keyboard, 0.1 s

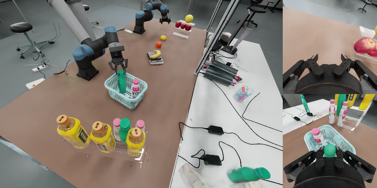R -106 550 629, 26 71 -65, -93 0 -38, 39. L 376 627 1794, 32 76 57, 94 -18 -28, 85. Camera 759, 5 78 63, 100 -7 0

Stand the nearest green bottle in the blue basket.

R> r5 z17 L> x1
